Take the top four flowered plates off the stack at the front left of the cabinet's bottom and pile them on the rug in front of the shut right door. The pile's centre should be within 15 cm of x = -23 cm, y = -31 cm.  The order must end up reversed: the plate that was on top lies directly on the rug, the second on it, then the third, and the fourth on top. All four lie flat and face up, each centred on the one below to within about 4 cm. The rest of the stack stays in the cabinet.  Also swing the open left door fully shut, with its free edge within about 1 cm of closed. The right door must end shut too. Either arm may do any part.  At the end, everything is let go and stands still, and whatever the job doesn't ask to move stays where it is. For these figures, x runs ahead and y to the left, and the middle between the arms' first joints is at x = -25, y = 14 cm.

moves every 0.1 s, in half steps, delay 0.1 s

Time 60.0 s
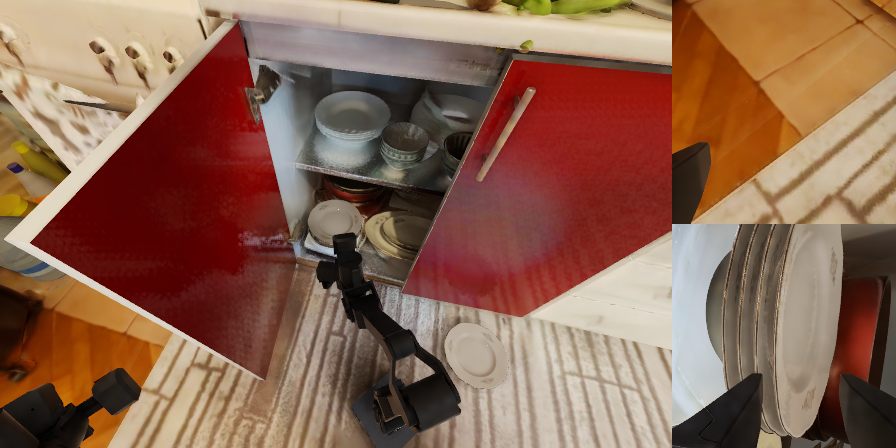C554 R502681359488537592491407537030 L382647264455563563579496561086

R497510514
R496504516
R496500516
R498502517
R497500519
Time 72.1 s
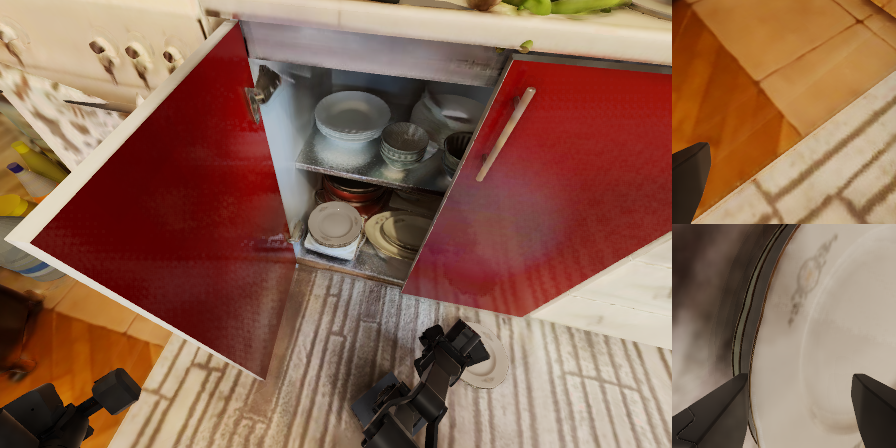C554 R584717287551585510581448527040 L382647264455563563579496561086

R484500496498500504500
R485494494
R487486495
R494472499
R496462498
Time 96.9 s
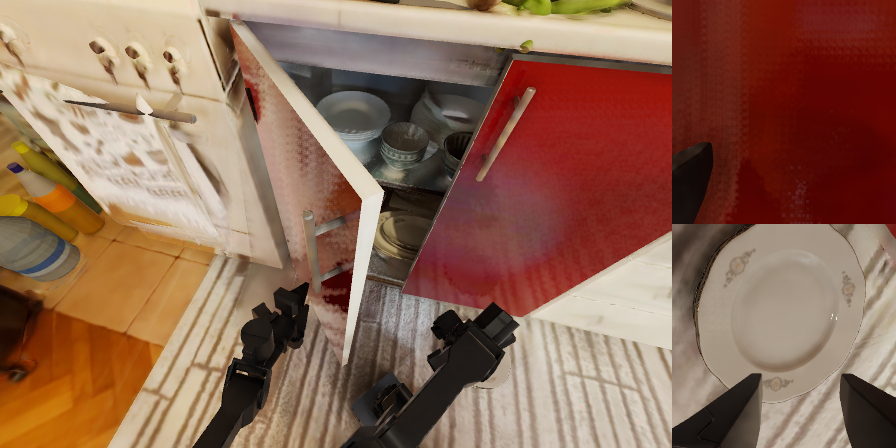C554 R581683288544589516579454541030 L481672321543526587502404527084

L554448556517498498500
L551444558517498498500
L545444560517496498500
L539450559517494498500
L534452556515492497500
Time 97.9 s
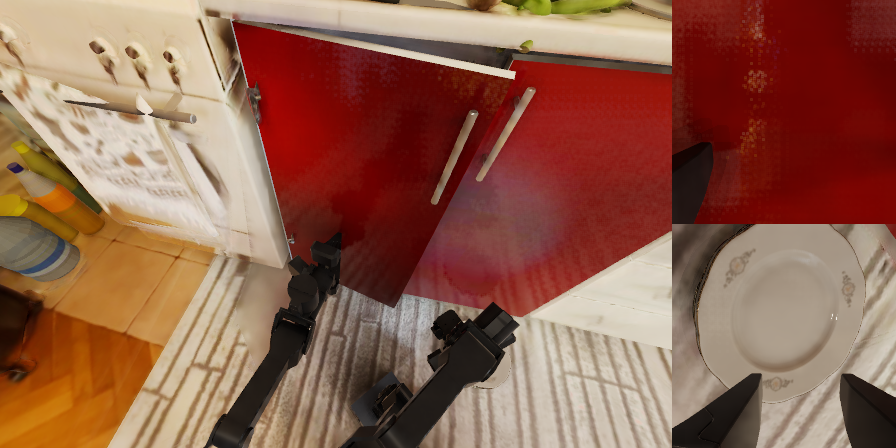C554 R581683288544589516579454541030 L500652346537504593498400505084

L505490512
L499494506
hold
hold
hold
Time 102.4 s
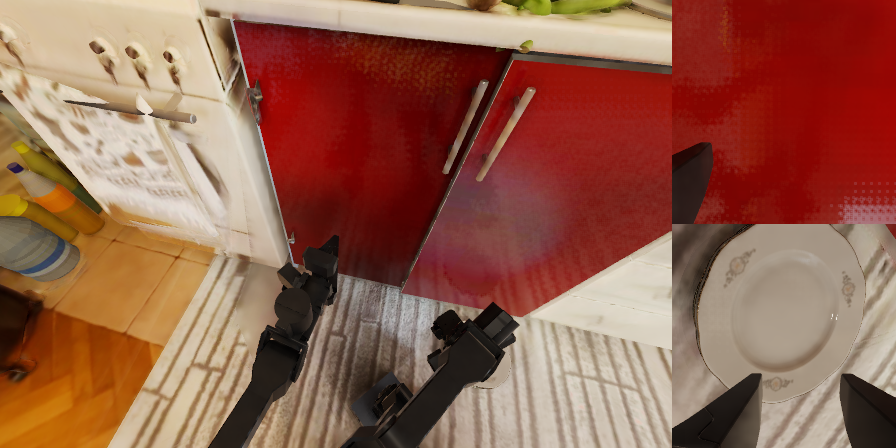C554 R581683288544589516579454541030 L497635333536502593498400503084

hold
hold
hold
hold
hold
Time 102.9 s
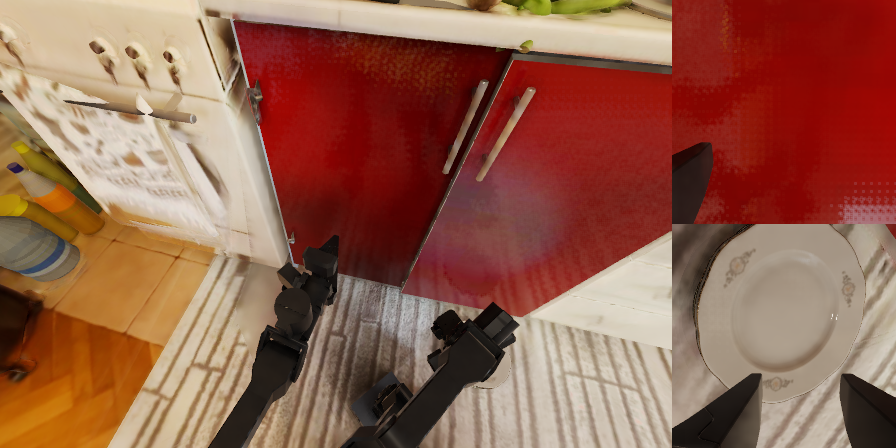C554 R581683288544589516579454541030 L497635333536502593498400503084

hold
hold
hold
hold
hold
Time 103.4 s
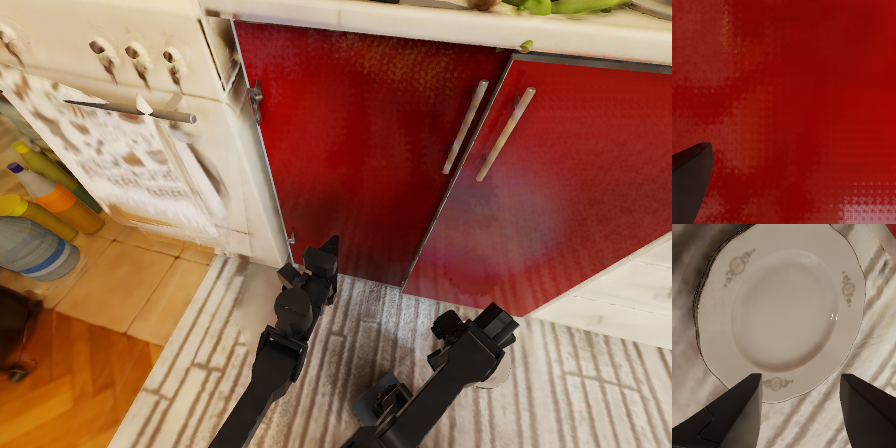C554 R581683288544589516579454541030 L497635333536502593498400503084

done
